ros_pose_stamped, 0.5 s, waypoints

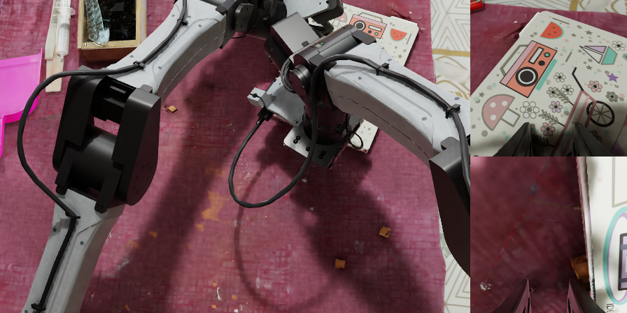R 332 -65 13, -2 -1 -100, 83 -56 -1, 29. L 515 -75 24, 10 -81 -58, -99 -11 -1, 30. Camera 1 -2 840, 36 7 -93, 2 -100 -6
right_pose: {position: {x: 0.3321, y: -0.0645, z: 0.0134}, orientation: {x: -0.883, y: -0.469, z: 0.010, w: 0.001}}
right_gripper: {position: 0.0289}
left_pose: {position: {x: 0.5149, y: -0.0755, z: 0.0239}, orientation: {x: 0.663, y: -0.593, z: 0.343, w: 0.302}}
left_gripper: {position: 0.0299}

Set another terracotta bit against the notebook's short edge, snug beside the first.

right_pose: {position: {x: 0.3032, y: -0.0810, z: 0.0411}, orientation: {x: -0.884, y: -0.467, z: 0.009, w: 0.001}}
right_gripper: {position: 0.0347}
left_pose: {position: {x: 0.5132, y: -0.0689, z: -0.0052}, orientation: {x: 0.679, y: -0.592, z: 0.321, w: 0.290}}
left_gripper: {position: 0.0287}
